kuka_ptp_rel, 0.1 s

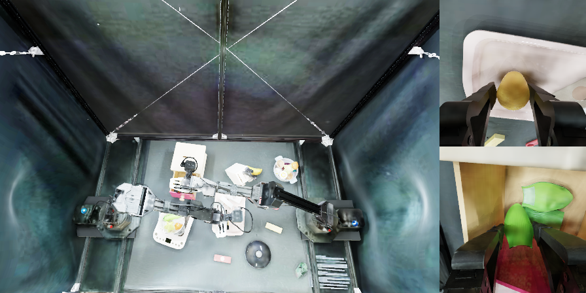R joints -11 57 -56 -7 65 85, 131 188 52, 17 36 -92, -2 -93 -37, 33. L joints -3 25 9 7 32 -16, -15 -35 21, 4 -38 -92, 99 11 0, 35. Camera -203 10 1244, 43 -1 -90, 1 -100 1

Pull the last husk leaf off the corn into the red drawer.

R: PTP_REL {A1 -0.04, A2 -0.09, A3 0.22, A4 0.01, A5 -0.13, A6 -0.01}
R: GRIP(0.0)
L: GRIP(0.0)
